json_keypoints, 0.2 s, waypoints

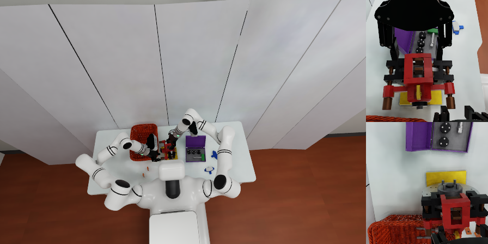R 347 15 234, -3 36 -93, -100 -10 -1, 61. L 278 98 189, 3 -44 -90, -100 -8 0, 32. Camera -178 -34 1420, 50 -3 -87, -7 -100 0
{"right": {"points": [349.9, -27.7, 346.2, 387.1, 19.1, 234.5, 306.5, 11.3, 233.7]}, "left": {"points": [273.6, 151.4, 296.9, 251.5, 96.1, 189.5, 303.5, 100.2, 189.3]}}

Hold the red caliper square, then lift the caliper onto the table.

{"right": {"points": [348.5, -24.6, 337.6, 386.1, 21.4, 225.6, 304.4, 14.7, 225.3]}, "left": {"points": [273.8, 151.5, 296.8, 251.8, 96.2, 189.4, 303.7, 100.4, 189.2]}}
